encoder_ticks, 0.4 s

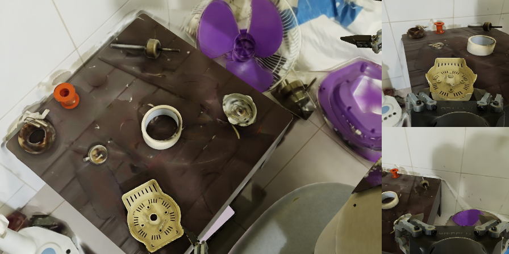R joints -112 76 72 135 19 -31 -38, 300 -337 252, 79 21 -58, 27 -96 1, 103. L joints 105 -70 -21 -105 -9 -5 0, 288 180 30, 83 -24 -50, -27 -96 0, 83. Camera 166 228 951, 26 -26 -93, -71 -70 0
769,2917,2868,3581,2262,1694,1611,103,3246,1257,1809,851,1945,1995,2042,83

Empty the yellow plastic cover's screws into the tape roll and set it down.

769,2917,2868,3581,2262,1694,1611,103,3269,1266,1800,802,1939,2021,2037,66
